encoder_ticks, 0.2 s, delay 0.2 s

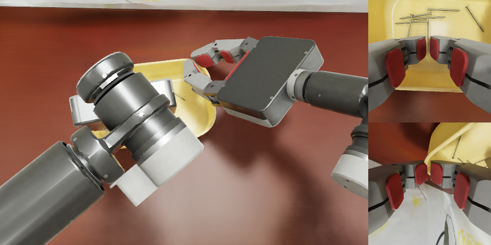R joints -45 114 -144 43 18 -45 7, 633 54 58, 47 52 -71, -74 67 0, 9. L joints -147 -114 146 -39 -26 86 -61, 533 174 15, 18 2 -98, 12 -99 0, 17. Camera 313 112 769, 27 -5 -96, -6 -100 3
1540,3348,406,2541,2248,1540,2131,9,372,755,3709,1607,1748,3021,1352,17

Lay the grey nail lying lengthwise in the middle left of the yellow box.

1540,3348,406,2541,2248,1540,2131,9,366,744,3709,1636,1748,3008,1356,18
